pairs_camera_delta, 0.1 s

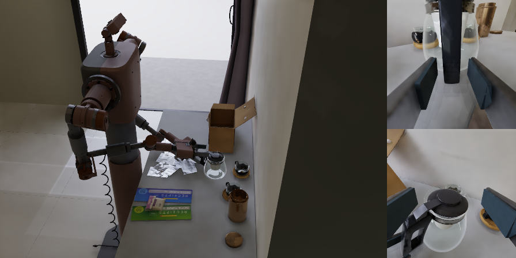R 60 111 1956, 98 9 19, 14 41 -90, 77. L 39 168 2077, 74 51 -43, -66 44 -61, 35. Camera 1356, 0 -83 -56

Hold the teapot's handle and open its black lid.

R: position x=+1 y=-4 z=+1 rotation rx=-0.9 ry=+0.2 rz=-1.1 grip=+1 | L: position x=-1 y=+2 z=+4 rotation rx=-1.5 ry=-0.8 rz=+0.3 grip=-1
